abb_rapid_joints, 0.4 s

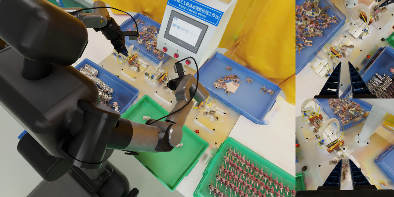R joints -40 -32 11 -62 112 -62 33, 530 -160 56, 38 55 -74, 82 -57 0, 21. L joints -62 54 -53 -87 -104 -65 -85, 482 152 128, 27 -28 -92, -73 -68 0, 22. Camera -58 -435 959, 39 31 -86, 62 -78 0
T_ROB_R: MoveAbsJ [-39.5,-32.2,11.4,-62.2,111.6,-61.7,33.5], vmax, fine, tool0;
T_ROB_R: g_MoveTo 20.8;
T_ROB_L: MoveAbsJ [-61.8,54.4,-53.3,-87.4,-103.8,-64.7,-85.4], vmax, fine, tool0;
T_ROB_L: g_MoveTo 21.5;

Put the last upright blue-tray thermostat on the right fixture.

T_ROB_R: MoveAbsJ [-33.1,-36.8,11.1,-81.1,113.8,-66.8,45.1], vmax, fine, tool0;
T_ROB_R: g_MoveTo 22.5;
T_ROB_L: g_MoveTo 21.7;
